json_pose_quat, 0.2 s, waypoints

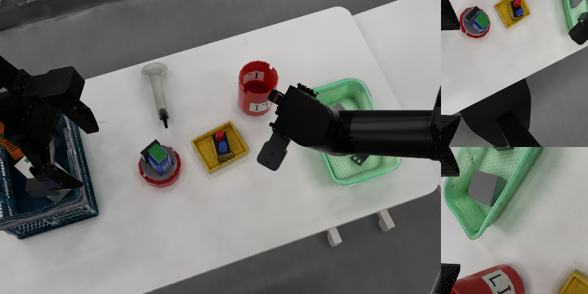R 517 -373 147, 31 -39 -87, 78 62 0, 102. L 471 99 378, -34 -35 -87, -88 44 17, 101. Camera 129 -21 1166, 34 -12 -93, -34 -94 0
{"right": {"position": [0.517, -0.373, 0.147], "rotation": [0.230, 0.421, 0.870, -0.113], "gripper": 0.102}, "left": {"position": [0.471, 0.099, 0.378], "rotation": [0.246, 0.528, -0.811, 0.057], "gripper": 0.101}}

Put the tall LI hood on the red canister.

{"right": {"position": [0.541, -0.349, 0.154], "rotation": [0.236, 0.375, 0.891, -0.100]}, "left": {"rotation": [0.246, 0.526, -0.812, 0.056]}}
